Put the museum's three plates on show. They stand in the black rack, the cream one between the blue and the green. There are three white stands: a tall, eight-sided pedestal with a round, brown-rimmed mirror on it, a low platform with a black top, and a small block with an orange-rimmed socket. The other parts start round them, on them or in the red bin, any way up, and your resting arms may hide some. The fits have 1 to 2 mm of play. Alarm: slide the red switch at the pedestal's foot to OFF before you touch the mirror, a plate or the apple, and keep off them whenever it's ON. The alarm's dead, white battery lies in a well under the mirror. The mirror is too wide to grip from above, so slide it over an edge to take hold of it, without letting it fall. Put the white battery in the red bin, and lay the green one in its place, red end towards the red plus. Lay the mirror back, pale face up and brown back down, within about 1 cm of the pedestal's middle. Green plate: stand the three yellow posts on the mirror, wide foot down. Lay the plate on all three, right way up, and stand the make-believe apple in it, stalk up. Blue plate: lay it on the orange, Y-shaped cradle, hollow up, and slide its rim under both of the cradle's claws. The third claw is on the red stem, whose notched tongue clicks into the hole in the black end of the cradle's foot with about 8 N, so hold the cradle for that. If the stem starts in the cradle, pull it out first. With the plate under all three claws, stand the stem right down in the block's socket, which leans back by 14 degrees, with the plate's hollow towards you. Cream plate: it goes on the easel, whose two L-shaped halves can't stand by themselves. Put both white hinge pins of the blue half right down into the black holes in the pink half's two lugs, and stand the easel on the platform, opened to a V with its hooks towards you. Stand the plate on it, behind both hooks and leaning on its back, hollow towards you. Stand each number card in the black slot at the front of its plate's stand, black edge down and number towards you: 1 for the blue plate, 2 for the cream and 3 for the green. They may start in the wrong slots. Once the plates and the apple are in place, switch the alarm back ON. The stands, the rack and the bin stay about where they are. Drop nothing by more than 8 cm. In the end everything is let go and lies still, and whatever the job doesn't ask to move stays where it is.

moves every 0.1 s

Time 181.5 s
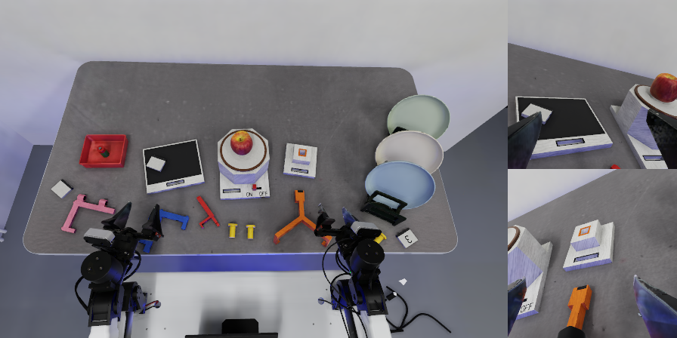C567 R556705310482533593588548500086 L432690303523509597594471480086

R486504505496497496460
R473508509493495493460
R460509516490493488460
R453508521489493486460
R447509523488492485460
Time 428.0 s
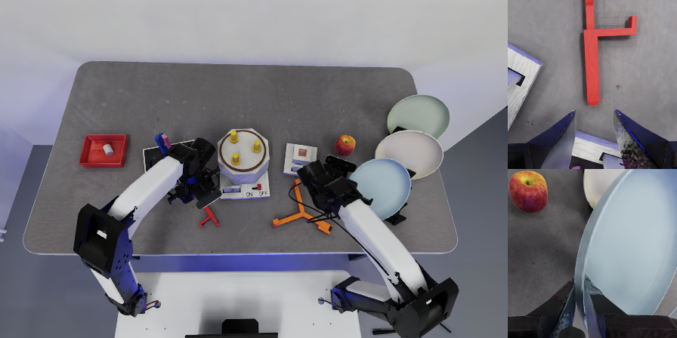C567 R567698321558568544578467447006 L461716322499600496417497444031

R467523474481475488495
R467524473481475488495
R467525473480475487495
R467526473480475487495
R467529472480476488495
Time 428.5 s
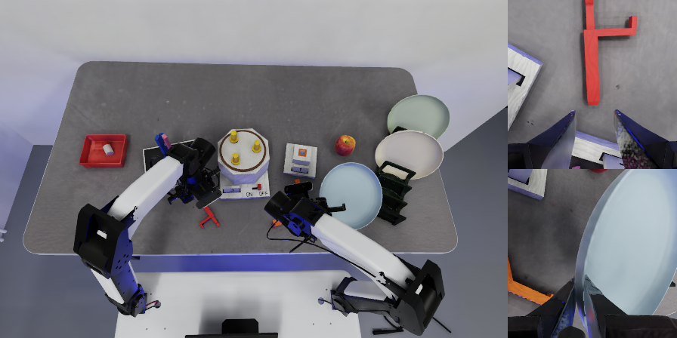C567 R552708308553570548581442494006 L461716322499600496417497444031

R468530471480476488495
R469531471480476487495
R470531471480475487495
R474528473482478488495
R477525476484481490495
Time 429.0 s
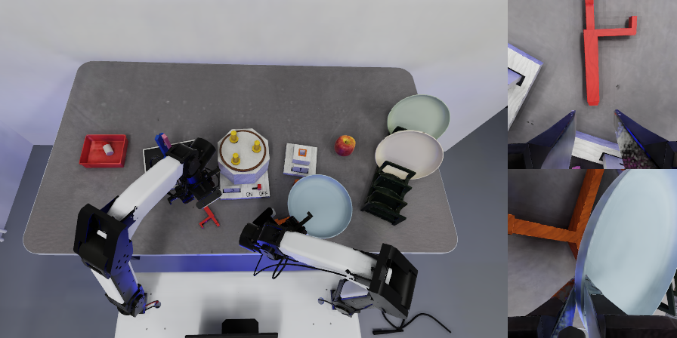C567 R539719295548572549561432541006 L461716322499600496417497444031

R488516484490489494495
R497508492495496497495
R503503496
R504502496
R504502497
R504502497
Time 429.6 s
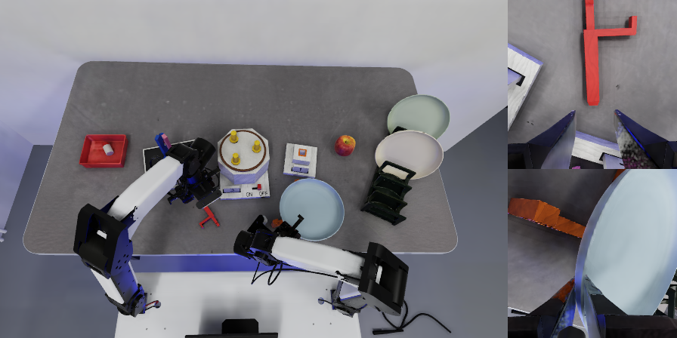C567 R537722292547573549555432549006 L461716322499600496417497444031

R504502497
R503501497
R501501498
hold
hold
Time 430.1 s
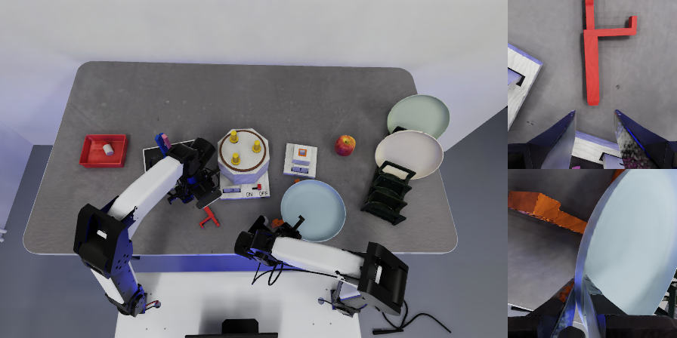C567 R538722292548573548555432549006 L461716322499600496417497444031

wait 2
R501508499
R501517498
R500522498
R498523498
R496517500
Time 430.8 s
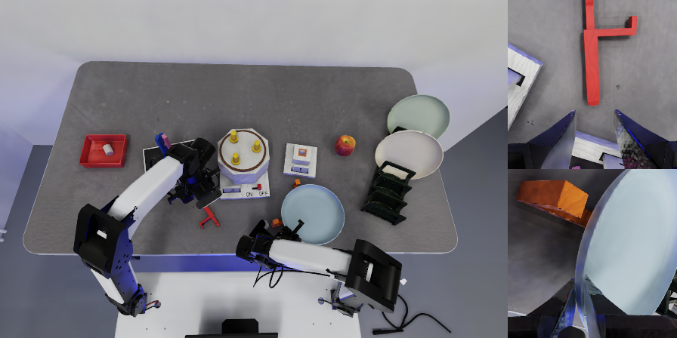C567 R539730290549573547554432549006 L461716322499600496417497444031

R495513501
R493507504
R491503505
R488501506
R486501506
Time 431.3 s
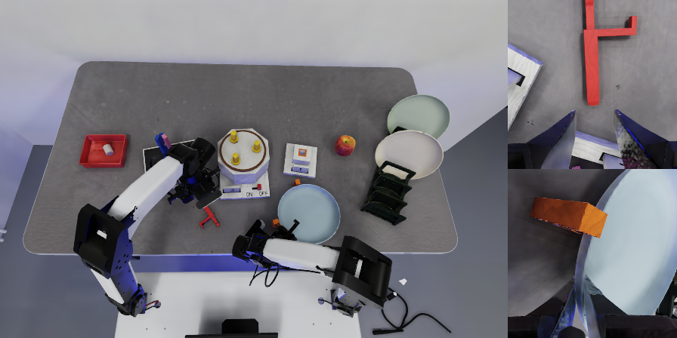C567 R536732292549572548554431549006 L461716322499600496417497444031

R487501506
R488501506
R491501504
R494501502
R496501501
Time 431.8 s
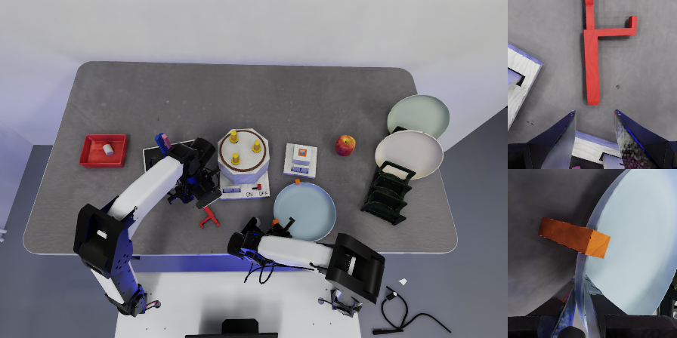C567 R533732293549573548554431548006 L461716322499600496417497444031

R496501501
R496501501
R497501501
R498501500
R498501500
hold
R499501500499500501516 L500512500
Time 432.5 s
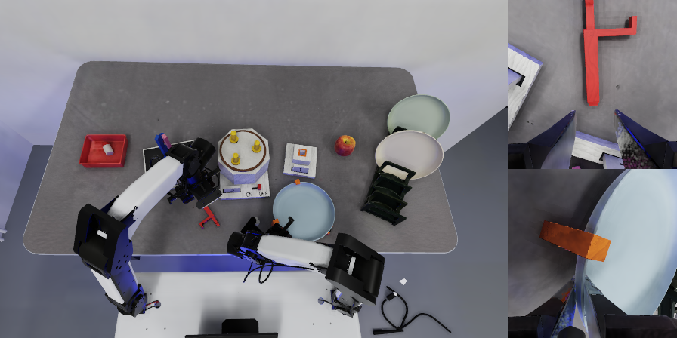C567 R533732294549573548554432549007 L461717322499600496417496444031

R499501500499500501516 L500524500500499500500
R500500500500500501513 L501531501
R502498500 L501532503
R497490495 L502528503
R493482490 L502525503
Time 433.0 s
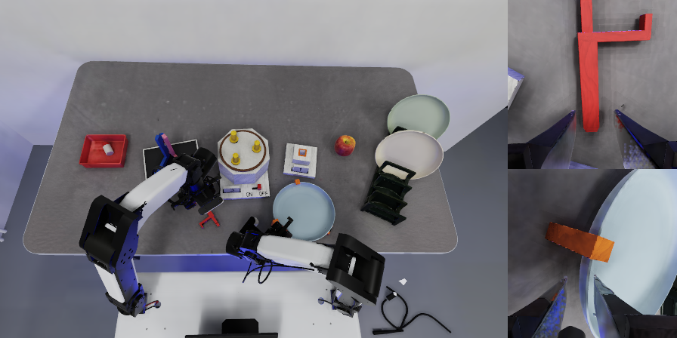C567 R531731293547574548555433550021 L461729321499600495417496444031

R490479488 L501515503
R491480487 L501507502
R496488492 L501502502
R500495496 L500502501
R502499499 L500502501
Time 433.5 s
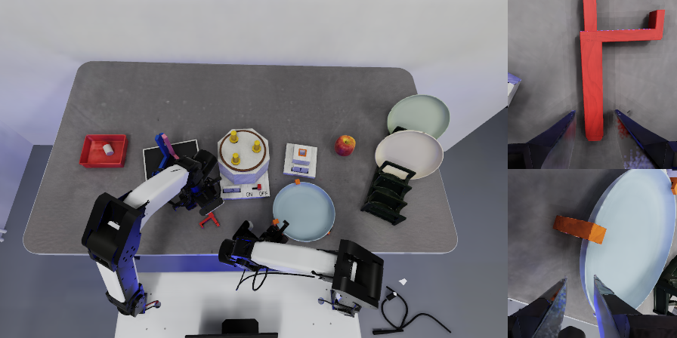C567 R528725289547574548555433549021 L461732322499600496417497444031

L500502501
hold
hold
L500500500500499500469
L500500500500499500469
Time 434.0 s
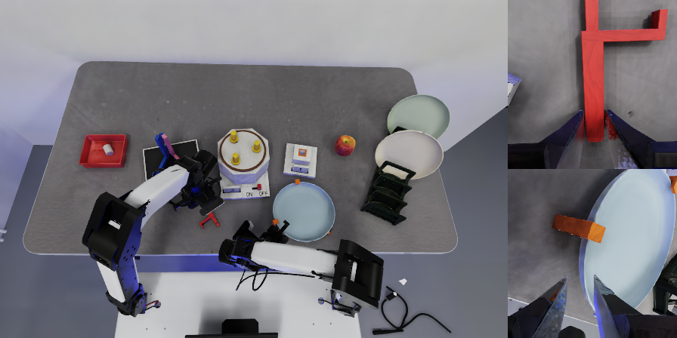C567 R528725289548574548555432549021 L461732322499600496418497443015

L500500500500500500482
L500500500500500500487
L500490500500500500487
L500479500500500500487
L499472499
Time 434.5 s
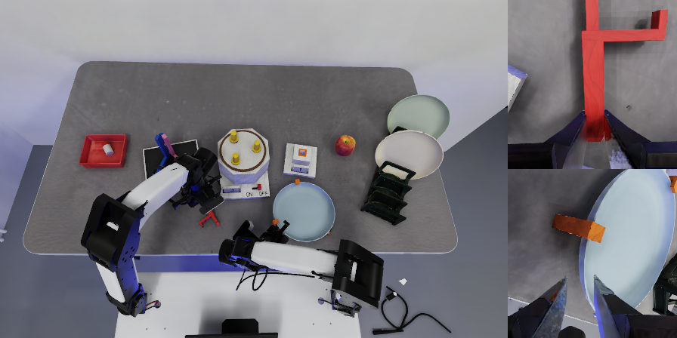C567 R528725289548574548555432549021 L461728322499600496418497443013

L499471498
L499483498
L499493498
L499498498
L500498499
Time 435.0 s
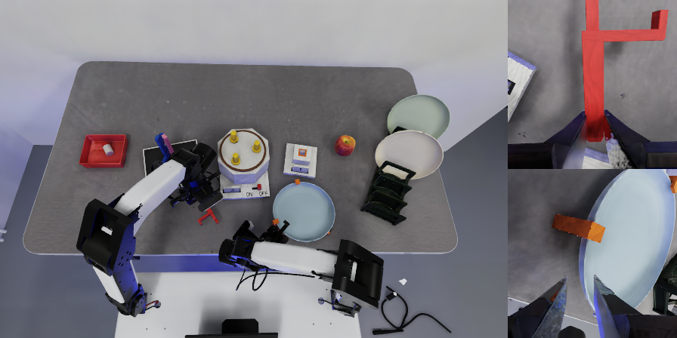C567 R528725289548574548555432549021 L461723322499600496418497443013

L500498499
L500498499
hold
hold
hold
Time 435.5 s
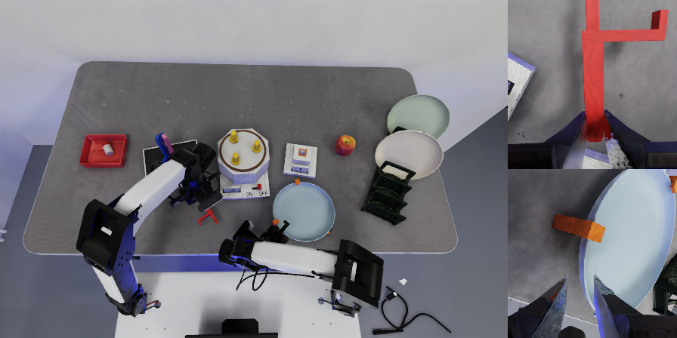C567 R528725289548574548555432549021 L461723322499600496418496443013

hold
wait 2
R495493505503501511511 L507491500499488494490
R490486510505503522511 L514481500498477488490
R485479515508504534507 L521472499497466482490
R483477517510503538500 L523469499496460479490
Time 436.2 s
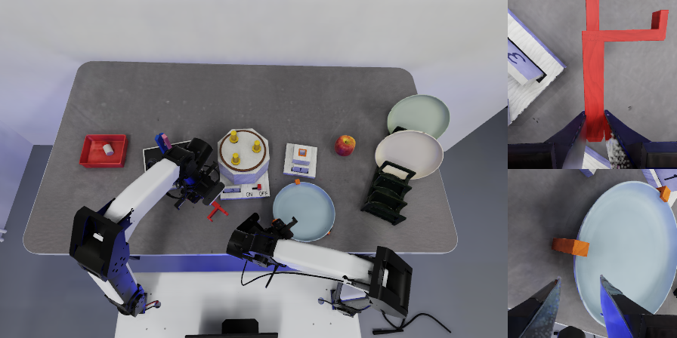C567 R523719293526582551576450542031 L466715322515599497439507421013

R480475519511503541500 L525468499495457478490
R478475519511503542500 L527467501496456477490
R477473520511503542500 L527467501495456477490
R476471520512503542500 L527467503496455477490
R476470520512503543500 L527466503496456476490
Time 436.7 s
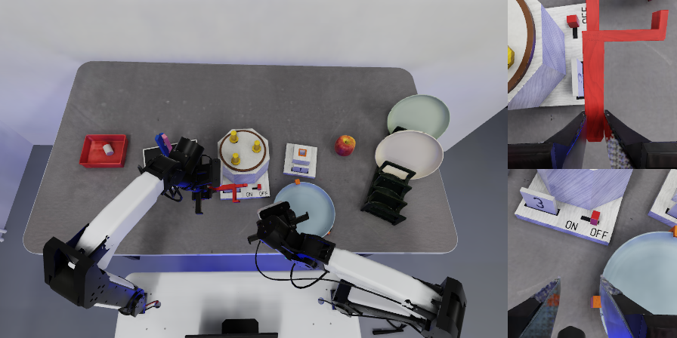C567 R512708302477574563595503531031 L476700320544589514506512401013

R476468520512504544500 L527465504496456476490
R476466520513504544500 L524469506496461478490
R477463520513504545500 L520474507497466482490
R479462520514504545500 L511485507499479489490
R480459520514504546500 L504492507501489495490
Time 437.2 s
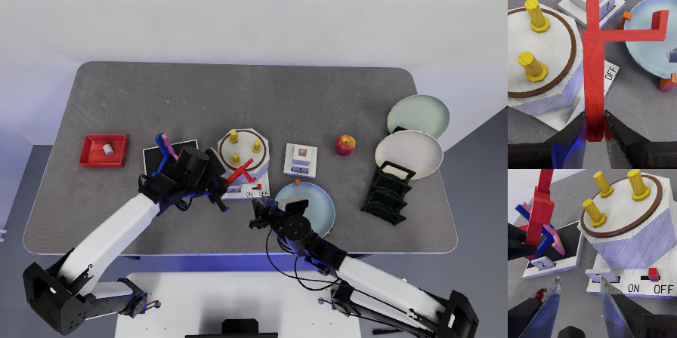C567 R501694311444536575576559528031 L485690320554577534552500415013

R483462517512503540500 L501497506502496498490
R487465513511502534500 L501498505
R494477506508501521500 L501497505
R498486501505500510500 L501497505
R500492499503500503500 L501498503
